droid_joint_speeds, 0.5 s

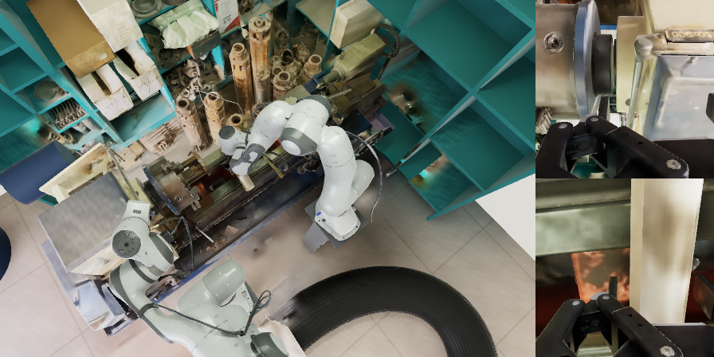R joints 9 28 14 -132 -14 156 42, 458 -80 35, -4 1 -100, 11 99 0, 70. L joints 2 -64 9 -160 4 125 7, 345 363 446, 47 -1 -88, -2 100 -2, 88. Camera -116 155 1567, 26 -20 -94, -60 -80 0

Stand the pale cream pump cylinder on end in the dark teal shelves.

[0.01, 0.02, -0.01, 0.00, -0.01, 0.01, 0.00, 0.82, 0.00, 0.00, 0.00, 0.00, 0.00, 0.00, 0.00, 0.00]
